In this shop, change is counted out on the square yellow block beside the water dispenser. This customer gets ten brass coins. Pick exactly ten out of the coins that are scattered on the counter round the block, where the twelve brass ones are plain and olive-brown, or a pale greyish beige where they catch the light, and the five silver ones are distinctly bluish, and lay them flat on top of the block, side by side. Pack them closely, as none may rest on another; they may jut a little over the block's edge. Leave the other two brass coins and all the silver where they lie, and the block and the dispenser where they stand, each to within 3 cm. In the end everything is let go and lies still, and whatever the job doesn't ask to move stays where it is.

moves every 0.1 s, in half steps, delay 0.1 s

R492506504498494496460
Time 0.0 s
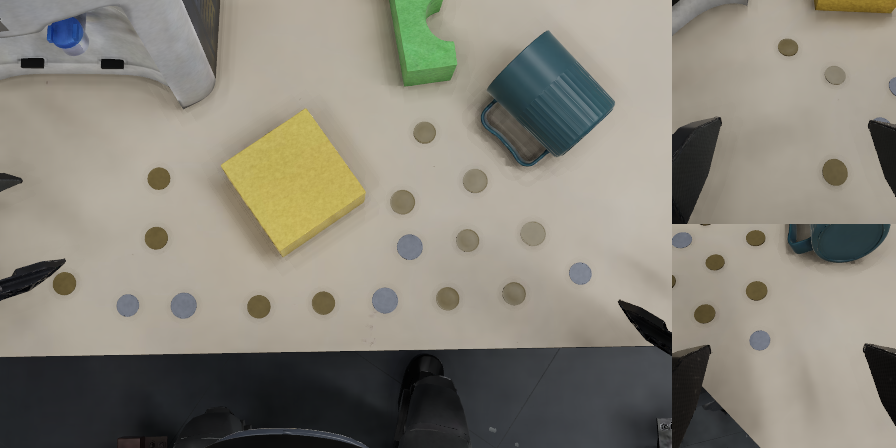C581 R566691271446565553573504568084e570661207 L430696283568564536552493415085e414665223

R482512509498488492460
R475520513495480486464
R473524514493476482483
R471526514493470478493
R471528510491468476500
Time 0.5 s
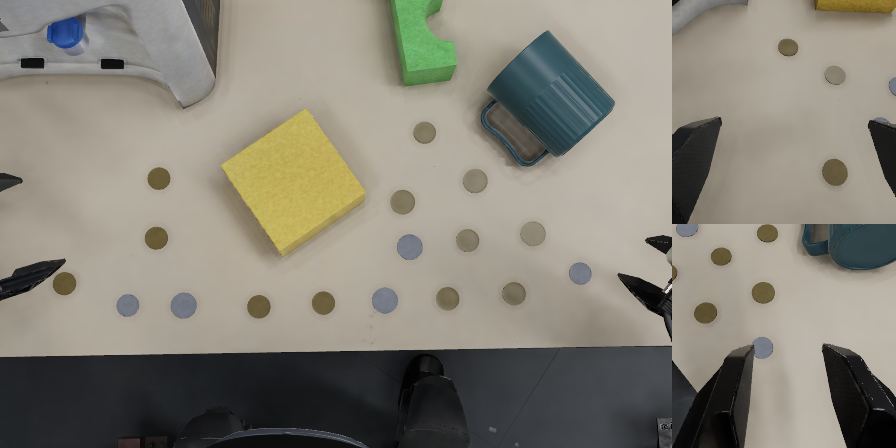C581 R561694274446571544563500577036e570660211 L430696283568564536552493415085e414665223

R471530510491466475500
R473530510488464473500e504482542
R471530510488462473500e503482546
R474532507486462473500
R472536506487464475500
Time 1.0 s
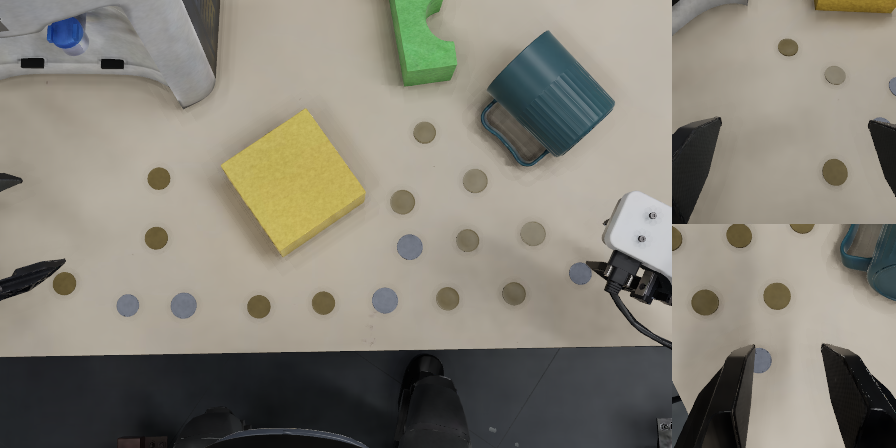C581 R554699278451583526540495592036e570658221 L430696283568564536552493415085e414665223

R476534505486464473500
R476536505488464473500
R478534507488466473500
R486524503491478482500e492492531
R488520503493482484500e494488526
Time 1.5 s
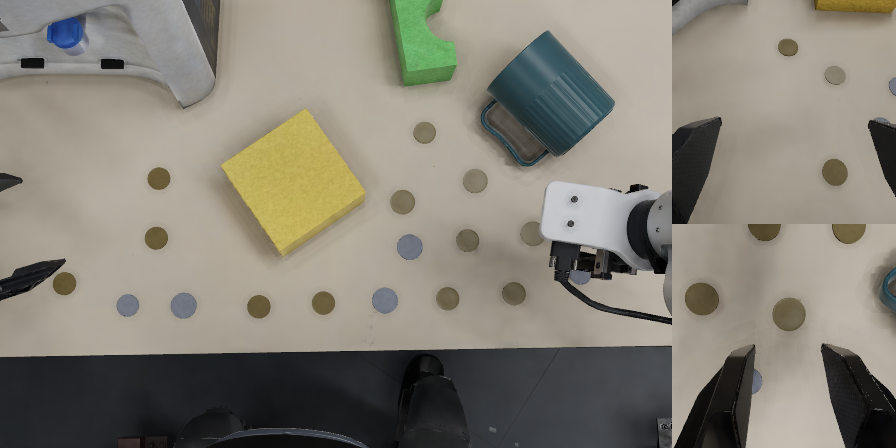C581 R549704280461592510516497599036e568659230 L430696283568564536552493415085e414665223

R488518503493484486500
R480518507495482490500
R490514505498488492500
R494512504498490492500
R492508506500490494500
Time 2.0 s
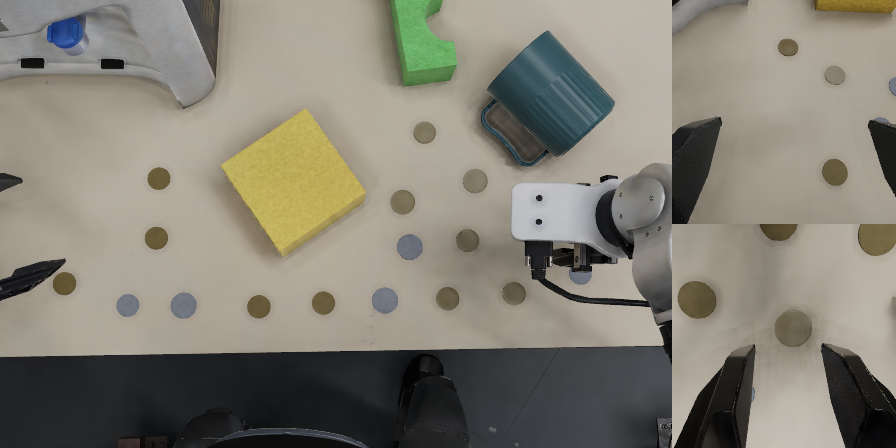C581 R546708280469595502505500600036e566658235 L430696283568564536552493415085e414665223

R491510511500490494500e493490518
R492510508500490492500e495488518
R492510506498492494500
R492508500
R494500504
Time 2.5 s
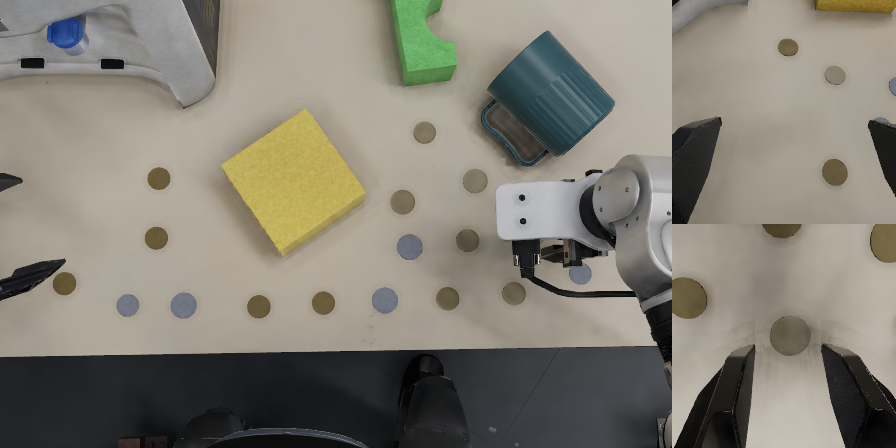C581 R545710281474596499499501600036e565657237 L430696283568564536552493415085e414665223

R496496506
R496496506
R494496506
R496496504
R498498504
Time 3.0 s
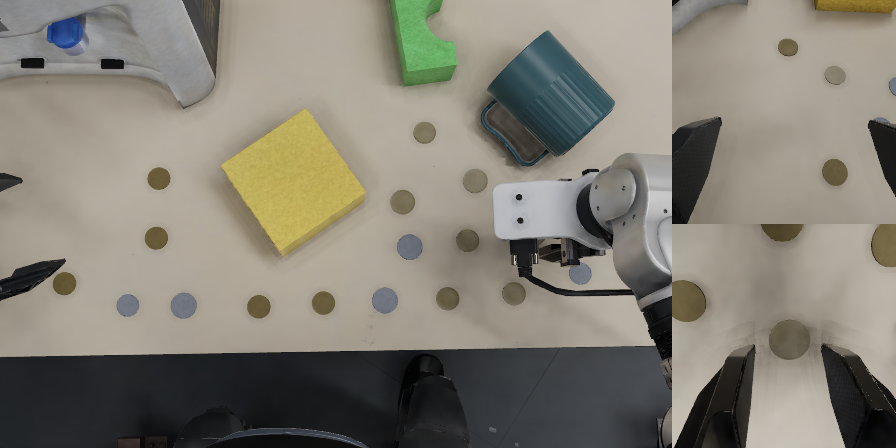C581 R545710281474596499499501600036e565657238 L430696283568564536552493415085e414665223

hold
hold
hold
hold
R498506500502502500500
R496514500
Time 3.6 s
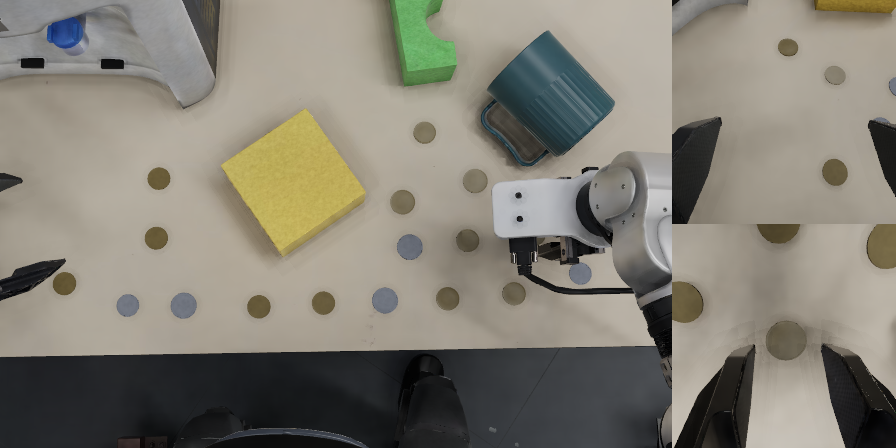C581 R545710282474596499499501600036e565657238 L430696283568564536552493415085e414665223

R496518500
R498518498
R504512498500500500478
R504508498498500500478
R504506498500500500486
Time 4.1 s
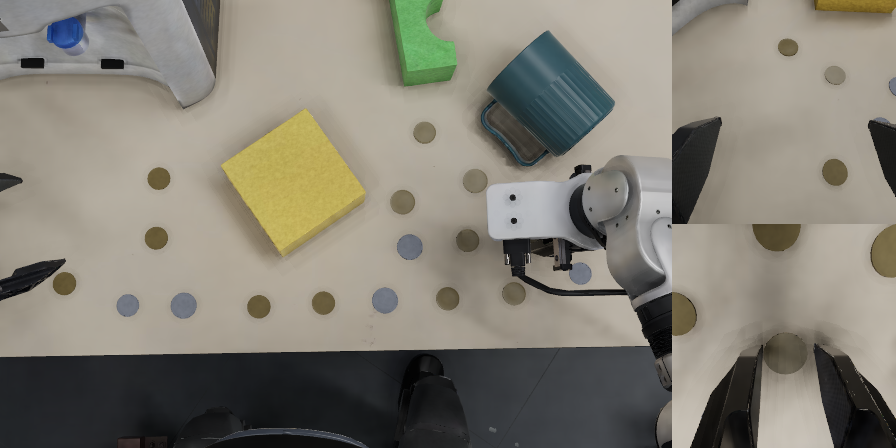C581 R544712282472596500499500600025e564658238 L430696283568564536552493415085e414665223

R502504498500502500490
R494490498500500500490e504484502
R486474497500500498490e506476504
R457464492496496500490
R432462494498492502490
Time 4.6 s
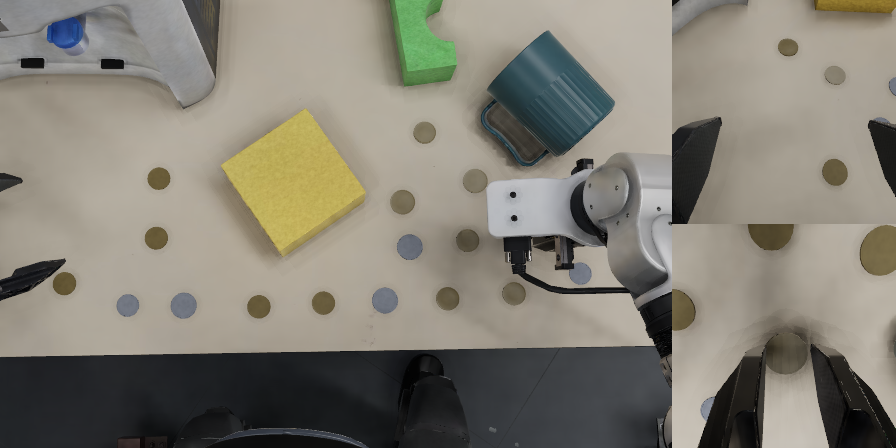C581 R543710283474597501498499600023e564656239 L430696283568564536552493415085e414665223

R430466494498492502490
R428470494498492500490
R426472494498490500490
R420472495498488500490
R442480495498492498490e480484531
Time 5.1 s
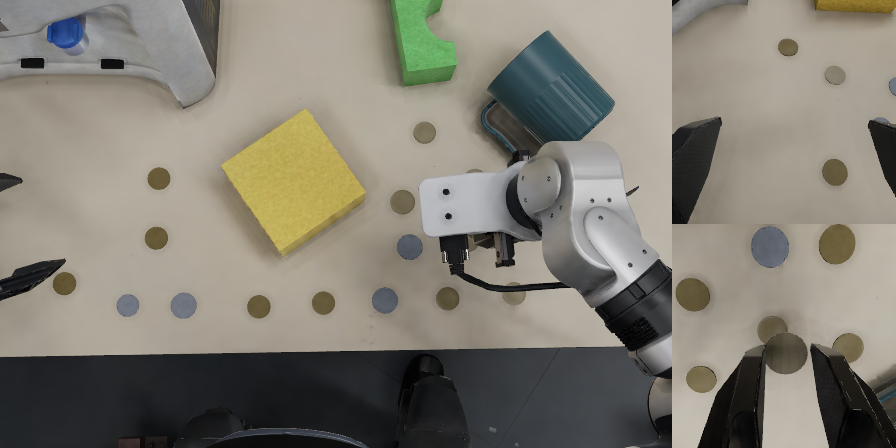C581 R527702282472596498492499600023e561655244 L430696283568564536552493415085e414665223

R444484497500492498490e476482533
R438484494498492498490
R419484491496488500490
R440486493498490500490
R442488495498492498490
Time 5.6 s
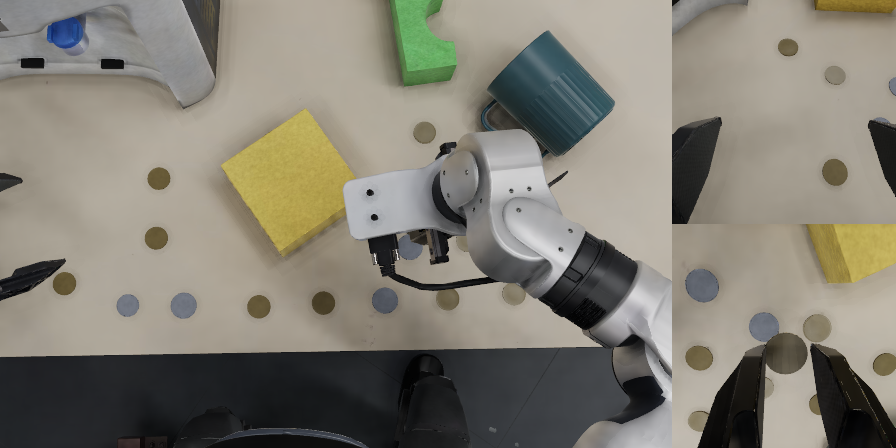C581 R512698282473596497484499599023e554652252 L430696283568564536552493415085e414665223

R436488498500492498490
R420484499500488498490
R446490501500494498490e457480526
R450494503500496498490e457482522
R450500499498496500490
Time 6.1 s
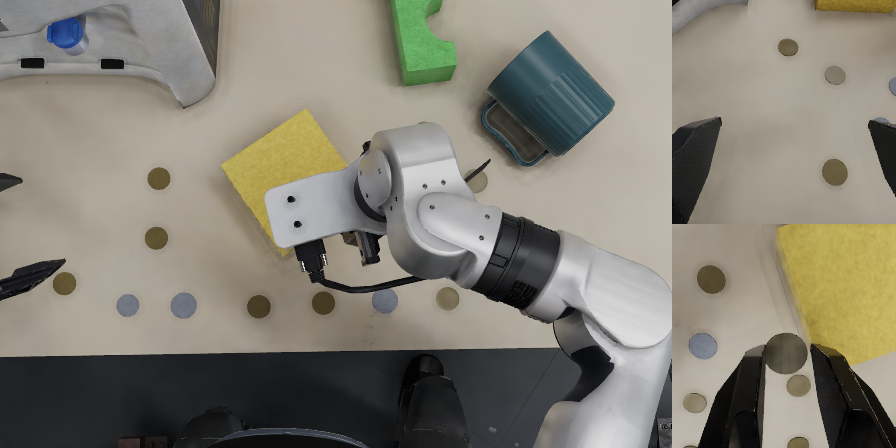C581 R498695282474596495476498597023e543651259 L430696283568564536552493415085e414665223

R446502497
R458500502500498500490
R466498502500498500490
R476498503
R482502503
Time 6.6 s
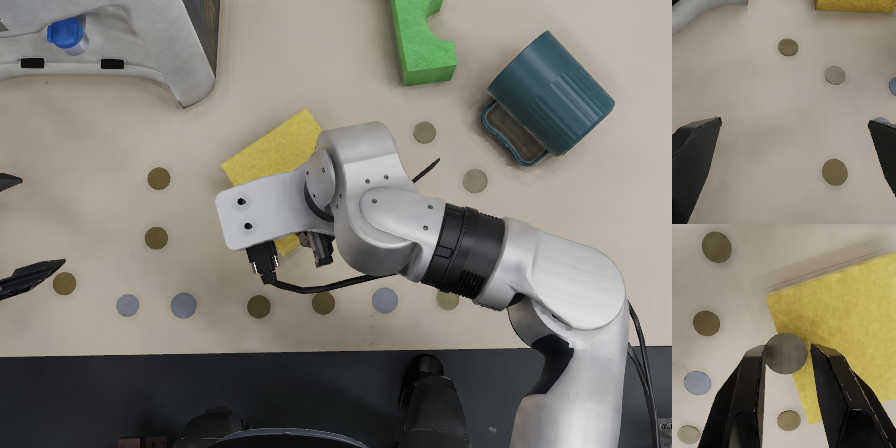C581 R488696281474596493473500596023e535651261 L430696283568564536552493415085e414665223

R484504503502498500490
R484506503
R486508501
R486508501e486494503
R486510501500496500490e486494503
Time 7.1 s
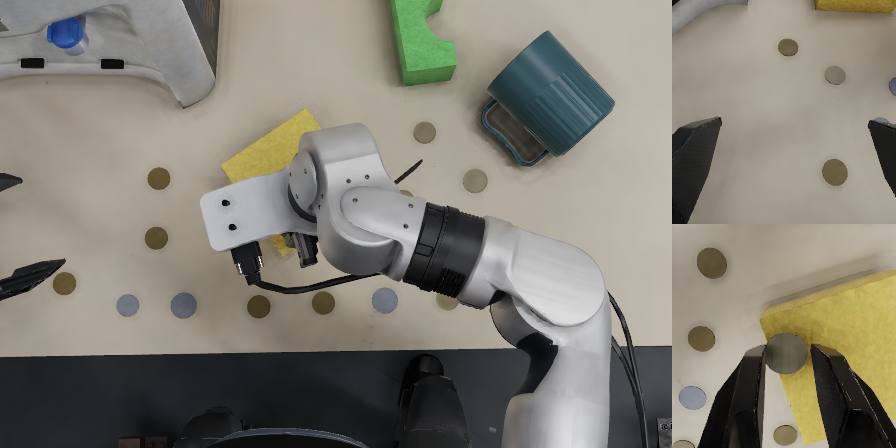C581 R485698281474596493473499596023e533651262 L430696283568564536552493415085e414665223

R490506499
R492502498
R494496500
R494496500
R494496500
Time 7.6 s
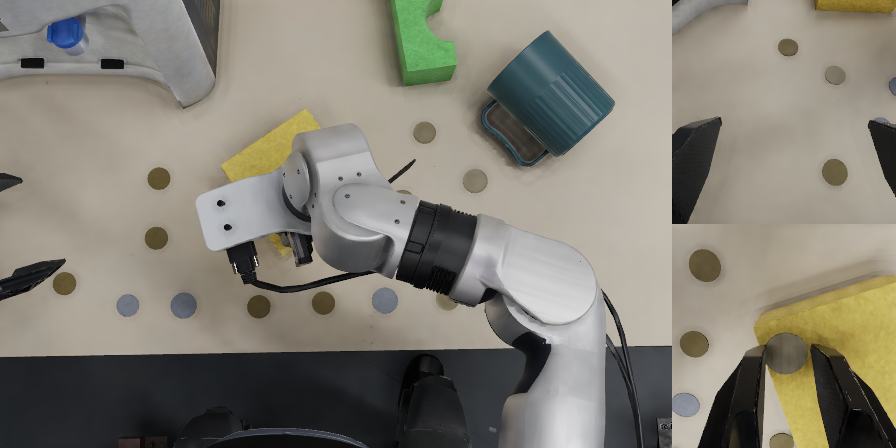C581 R484700281474596493472500596023e531651262 L430696283568564536552493415085e414665223

R496496500
R496496498
hold
hold
hold
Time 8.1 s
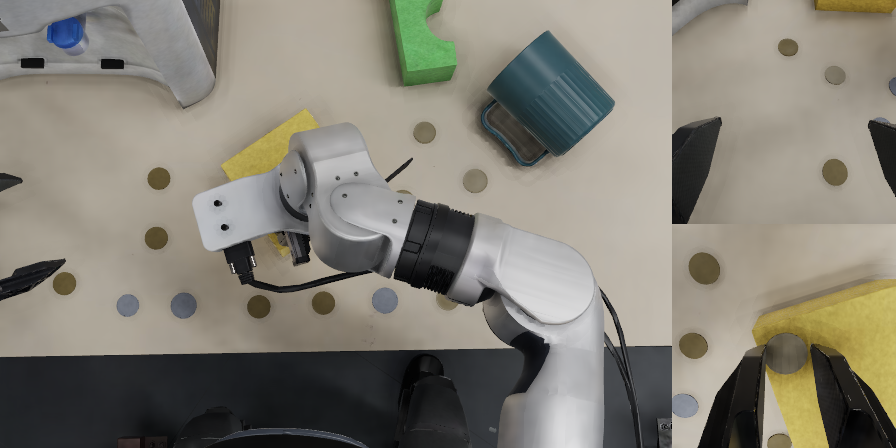C581 R483699281474596493472499596023e531651262 L430696283568564536552493415085e414665223

hold
R498500496
R494502492
R494502492
R496504496
R500502500500502500514
R502502500500502500505
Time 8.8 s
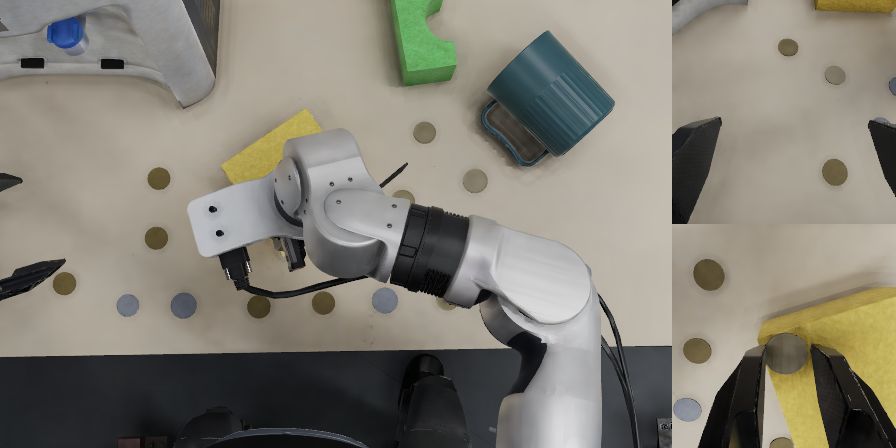C581 R483699280474596493471499596024e530651262 L430696283568564536552493415085e414665223

hold
hold
hold
hold
hold
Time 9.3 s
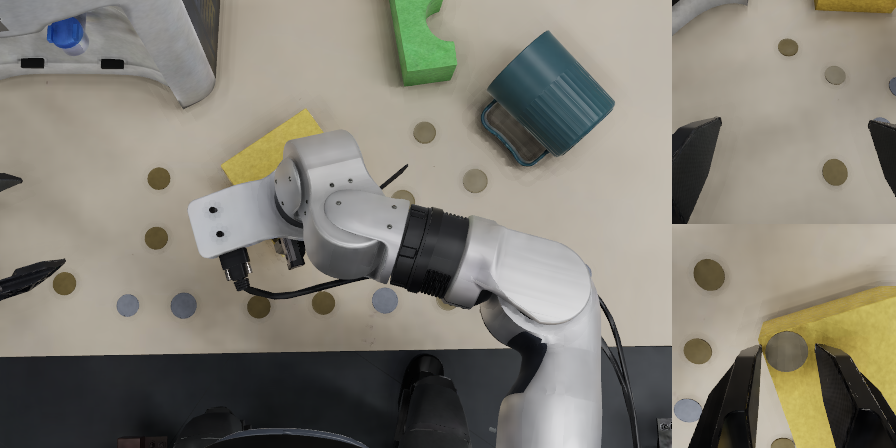C581 R483699280474596493472499596028e532651262 L430696283568564536552493415085e414665223

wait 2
R506488498
R514476497
R539474490500504500507
R561480482500506500507
R559488481498506500505
R559498477498506500500
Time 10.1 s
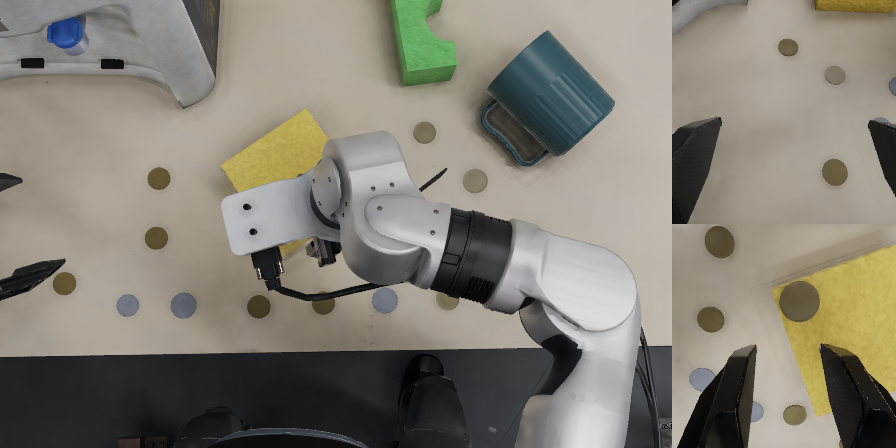C581 R491696280474597495476499597034e539649261 L430696283568564536552493415085e414665223

R561506478500506502500
R575510480500510500500
R547506483
R545508483500504502500
R553514483500506502500
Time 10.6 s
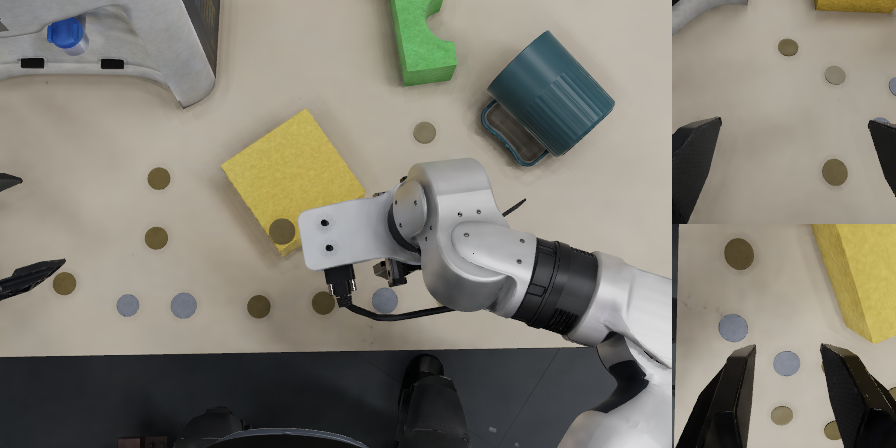C581 R506698275474597496483500599035e553650253 L430696283568564536552493415085e414665223

R575518482500512502500
R545510485502506502500
R545512487502504502500
R551516485502506502500
R573524482500510502500
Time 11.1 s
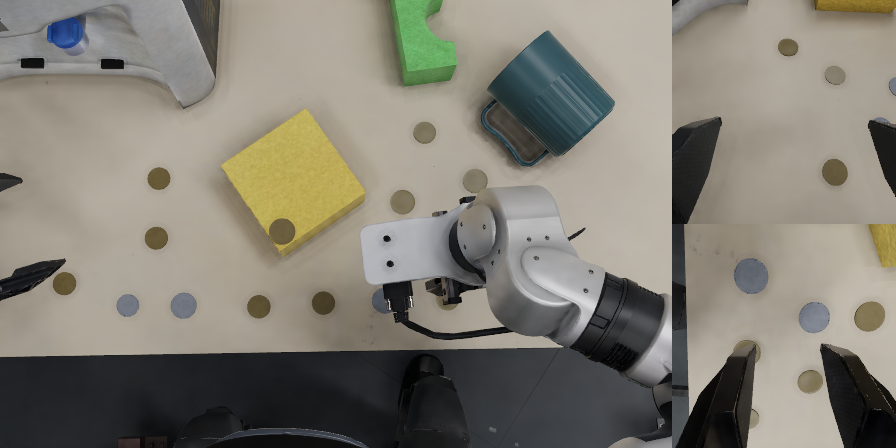C581 R521702272475597498492500600035e562650245 L430696283568564536552493415085e414665223

R545516487
R538514492500502504500
R538516494500504502500
R545518489500506500500
R536514492500504502500
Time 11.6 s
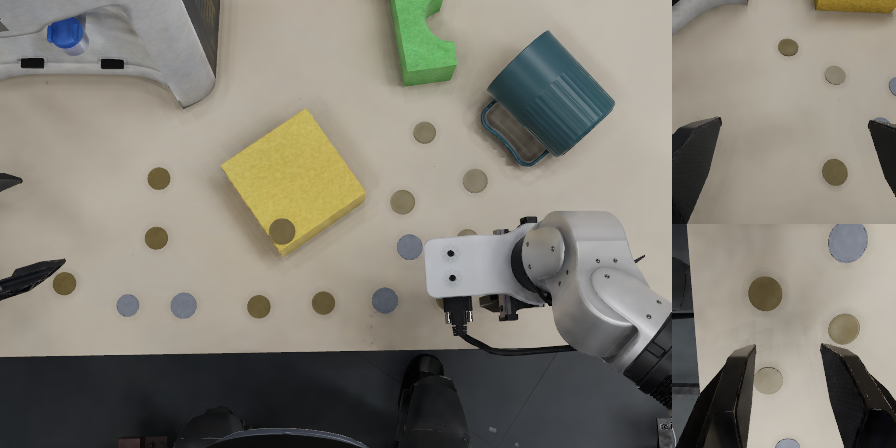C581 R531705269474596499496500600035e568648236 L430696283568564536552493415085e414665223

R528512494
R520510497
R518510495500504500500
R518510495
R518512495
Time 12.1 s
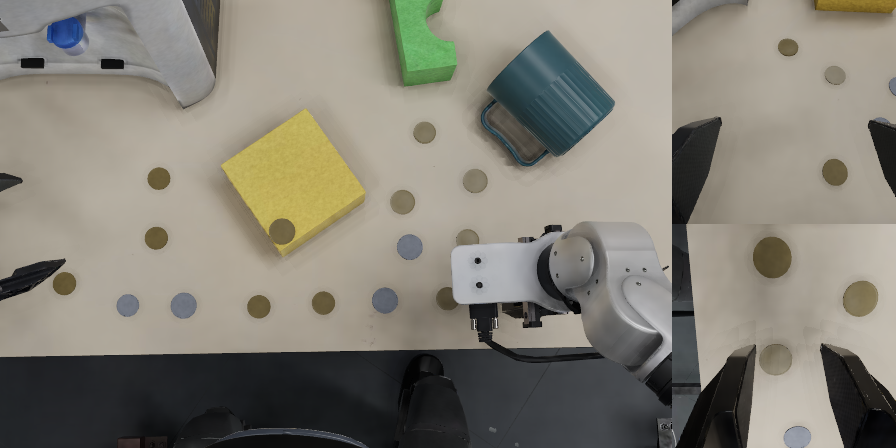C581 R536707268473596500497499600035e570647232 L430696283568564536552493415085e414665223

R516512495
R518512495
R518510495
R512508495
R508506496
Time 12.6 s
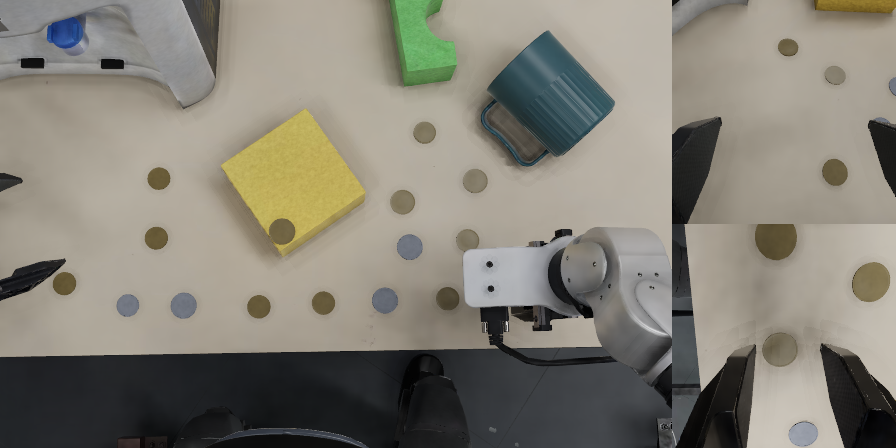C581 R538709268472596501498499600035e570647231 L430696283568564536552493415085e414665223

R508506496
R508506494
R506506494
R506504496
R504502498
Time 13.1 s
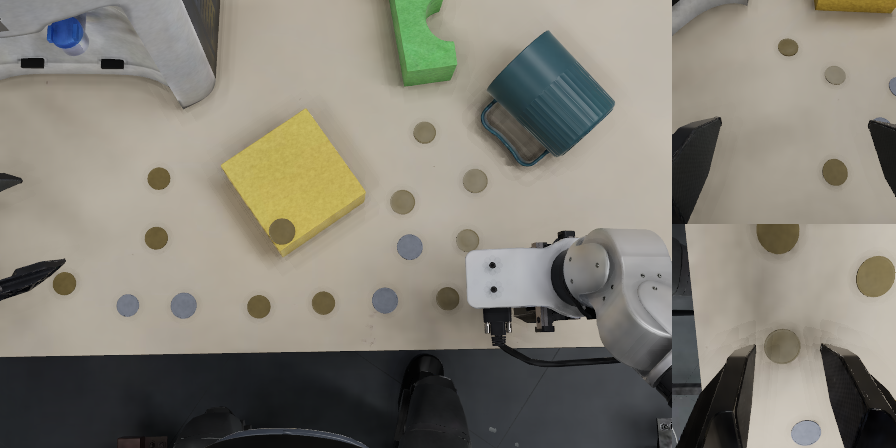C581 R539709267473596500498499600035e570647231 L430696283568564536552493415085e414665223

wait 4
R502508500
R502516500
R502520502
R500518504
R500510502500500500478
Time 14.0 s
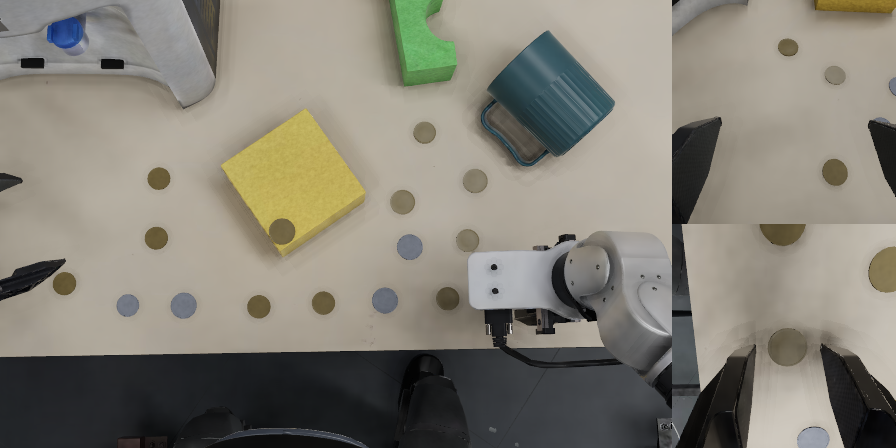C581 R539712267472596499499501600035e570648231 L430696283568564536552493415085e414665223

R500506502500500500478
R500504502500502500486
R500504502502502500492
R492488504502500498492
R486474507502500498492
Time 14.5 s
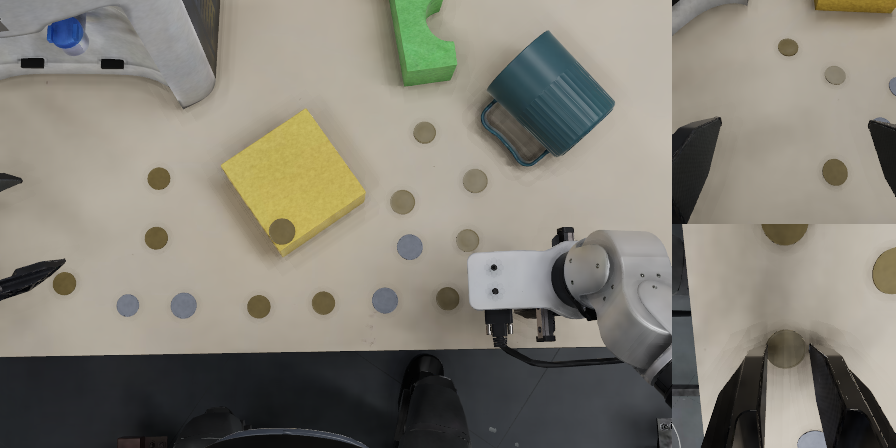C581 R539712267472596499499501600022e569649232 L430696283568564536552493415085e414665223

R457454517500494500490
R431444526500490502490
R418450529500490502490
R421462523498490500490
R427470522498490498490
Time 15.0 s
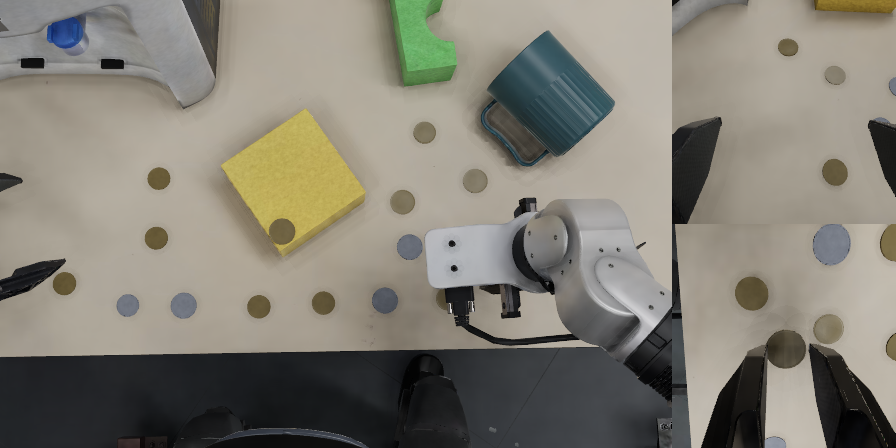C581 R528703272472596499493499600021e566649239 L430696283568564536552493415085e414665223

R451482515498494498490
R453484521500494498490
R445484525502492498490
R426478532502486498490
R451486525502494498490
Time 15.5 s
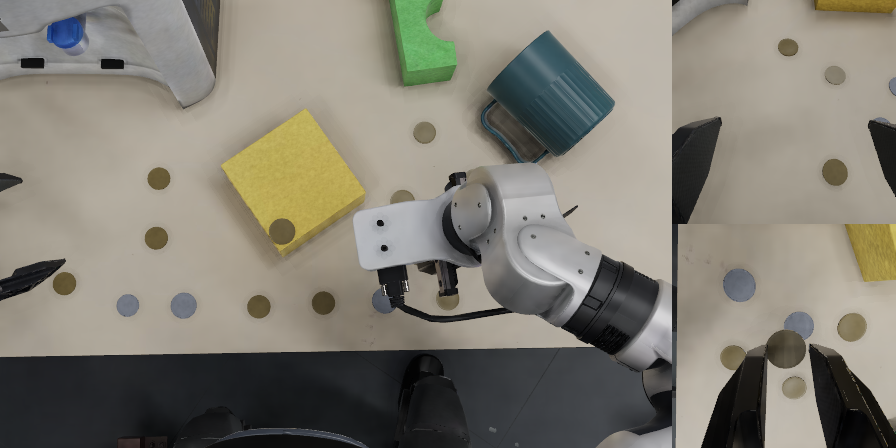C581 R513699276472596495485501599021e558650249 L430696283568564536552493415085e414665223

R451488525502494498490
R441488527502492498490
R422484535504488498490
R450488529502494498490
R455494527502496498490
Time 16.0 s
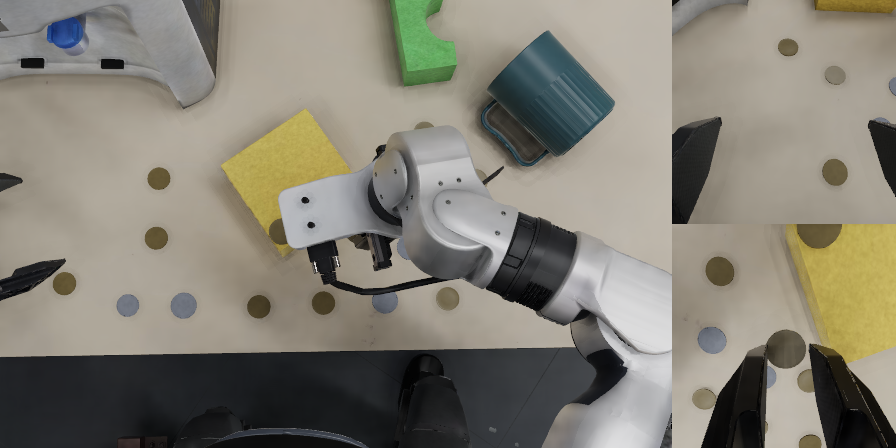C581 R500696281473596492477501597021e546649258 L430696283568564536552493415085e414665223

R455498525504494500490
R447498525504492500490
R459496524504496500490
R467494522504496500490
R477494515
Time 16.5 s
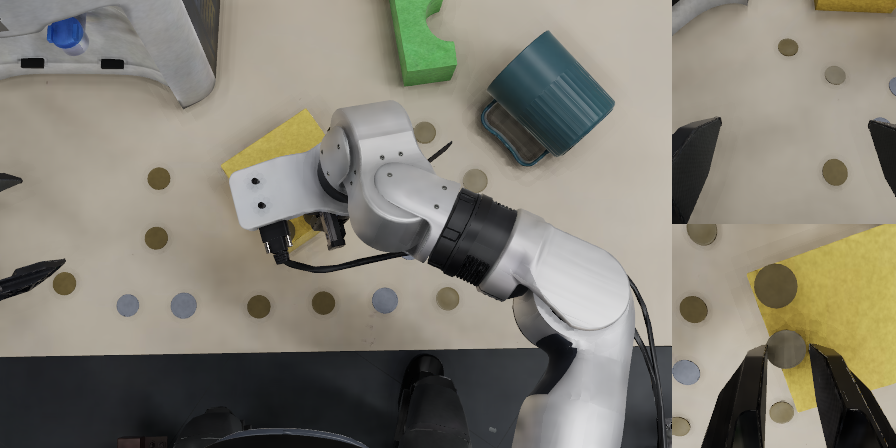C581 R490697285474596491475502597021e536650261 L430696283568564536552493415085e414665223

R483498513504496500490
R485502511
R482504509504496500490
R484504509506496500490e484490503
R484506509506496500490e484490503
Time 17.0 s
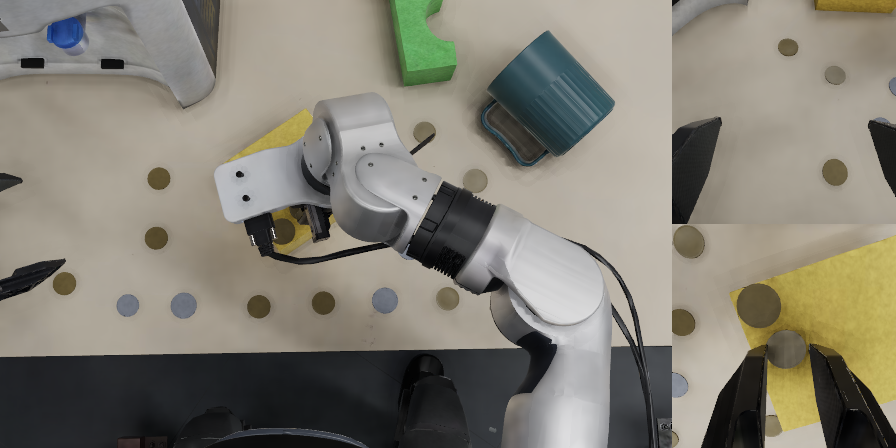C581 R488699286474596491473502596021e532650262 L430696283568564536552493415085e414665223

R484506507
R484502503
R488496503
R492494500
R492492500
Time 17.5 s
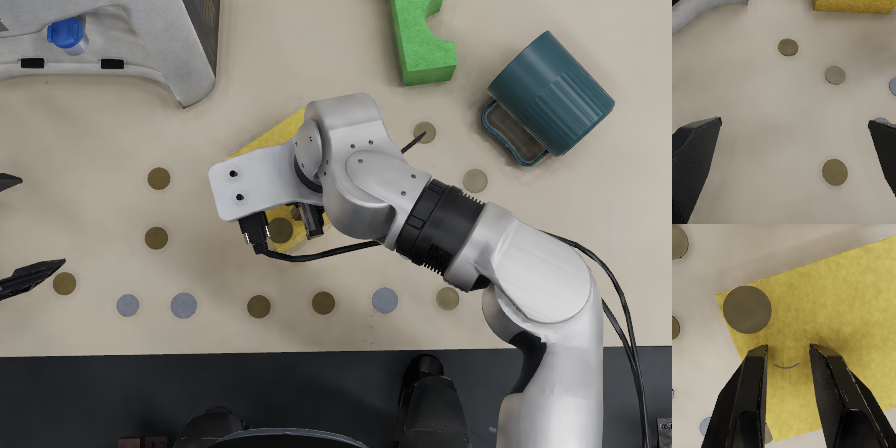C581 R487701287475596492473501596021e530650262 L430696283568564536552493415085e414665223

R492492502
R492492502
R494494500
R496496500
hold
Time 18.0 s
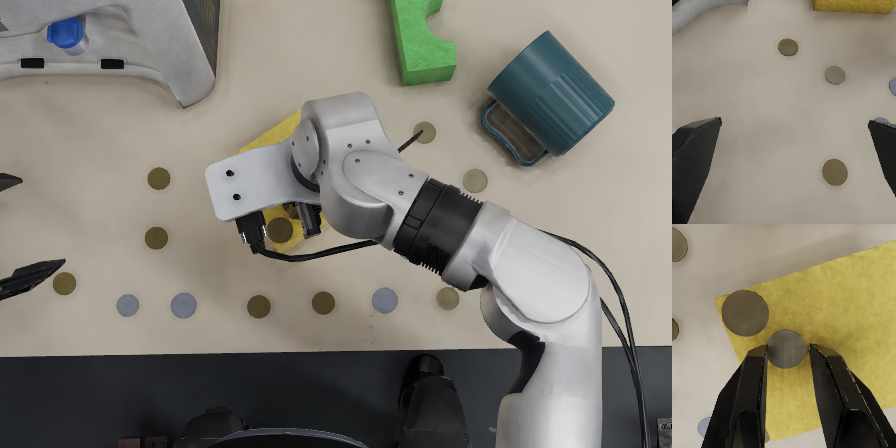C581 R486700288474596493472500596021e530649262 L430696283568564536552493415085e414665223

hold
hold
hold
R500500500500500500514
R500500500500500500507
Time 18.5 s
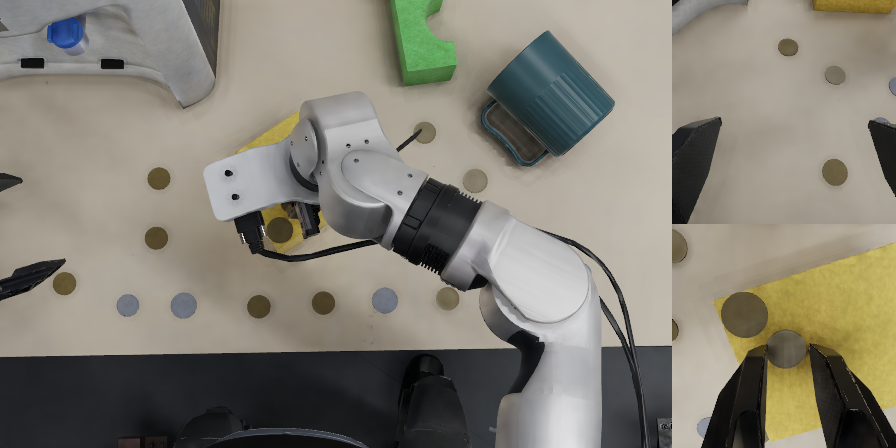C581 R486700288474596493472499596023e530649262 L430696283568564536552493415085e414665223

hold
hold
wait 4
R500498500
R508488498
R516478497500502500500
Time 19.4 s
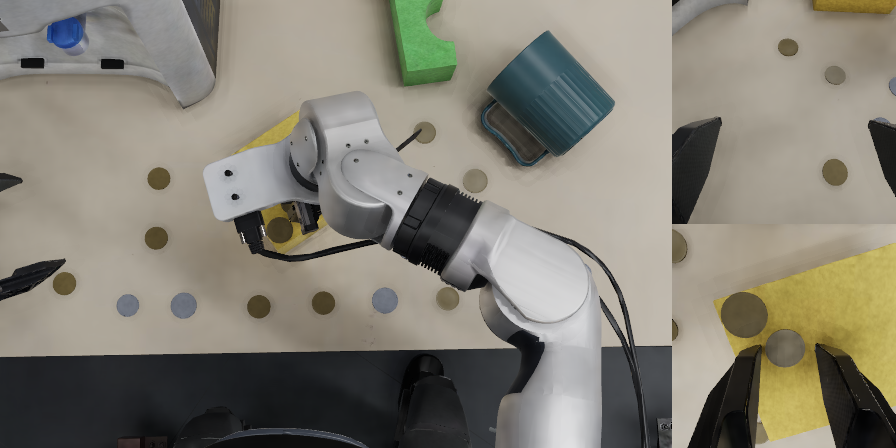C581 R486699288474596493472499596028e532649262 L430696283568564536552493415085e414665223

R542476492498506500507
R561478486498510500507
R559484485498510502500
R559498481498510502500
R563504480498510502500
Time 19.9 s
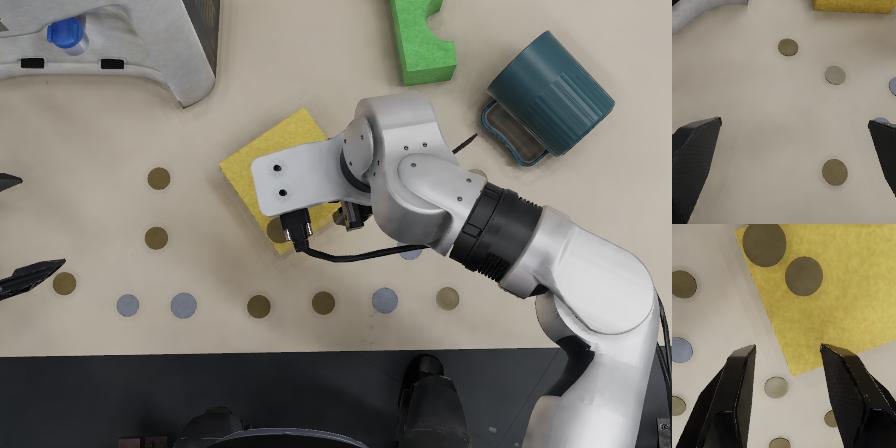C581 R498695286475597494478500598035e542646260 L430696283568564536552493415085e414665223

R575508484500514502500
R547504487500508502500
R545510487500508502500
R553516487500510502500
R575522486500516502500
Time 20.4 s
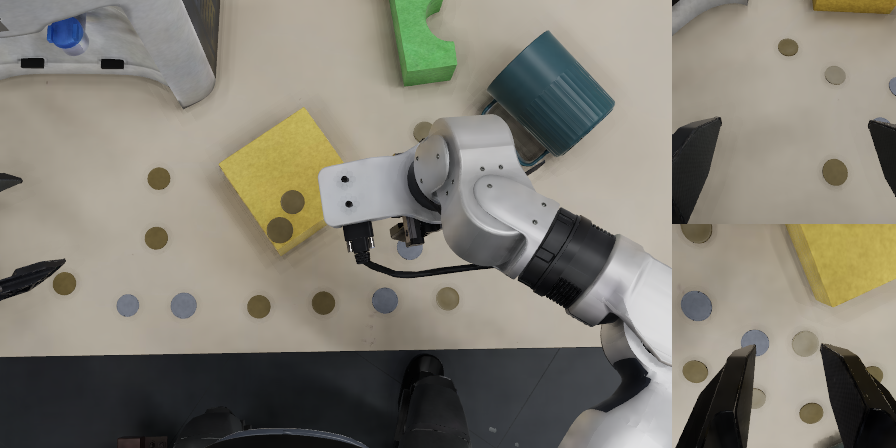C581 R511698284474597496487501599035e552647255 L430696283568564536552493415085e414665223

R547514489502508502500
R538518492502506502500
R534524492502504502500
R542528492500508502500
R532522496502506502500
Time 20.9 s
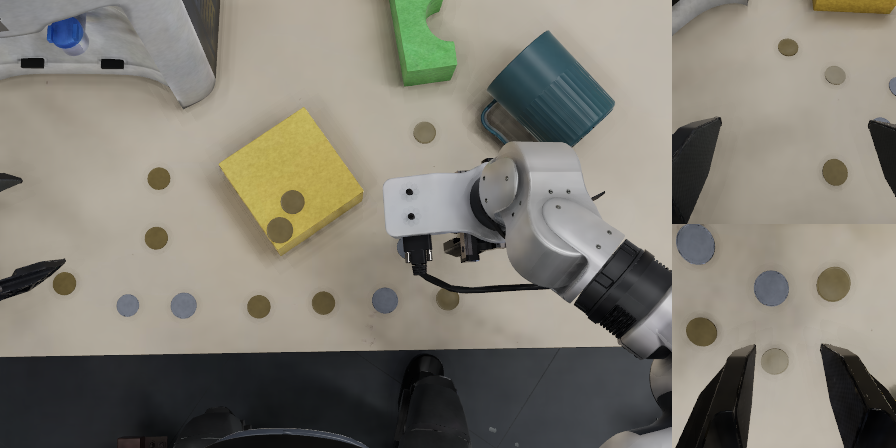C581 R523703281474596498495501600035e560648248 L430696283568564536552493415085e414665223

R528518498
R520510499
R514512499500504500500
R510514499
R510518499
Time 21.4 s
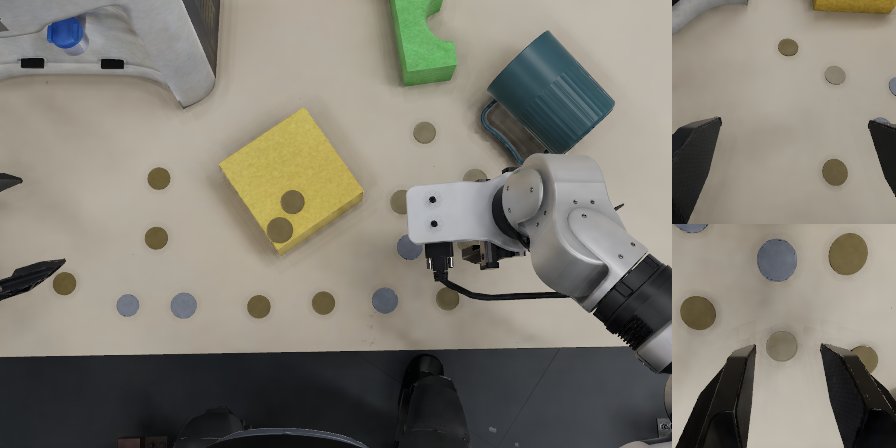C581 R526706280473596499497500600035e562649245 L430696283568564536552493415085e414665223

R510518499
R510520497500504500500
R510520497
R508516498
R506508498
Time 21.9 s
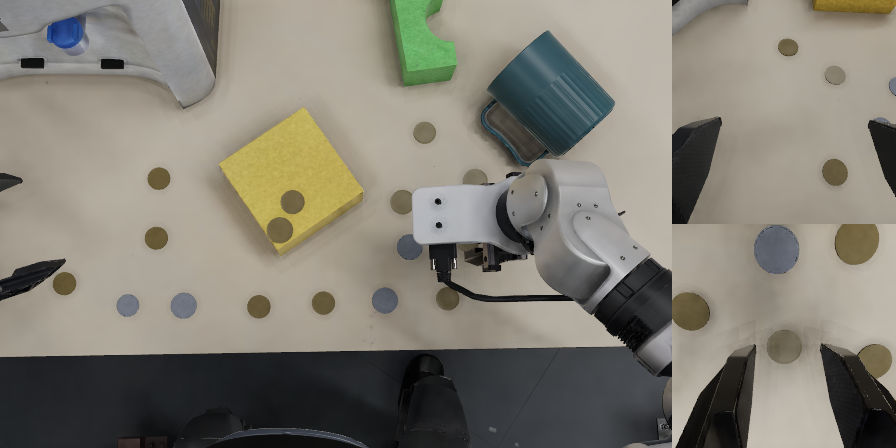C581 R527709280472596499499500600035e562651245 L430696283568564536552493415085e414665223

R506506498
R506506496
R506506496
R506506496
R504502500
R504502500
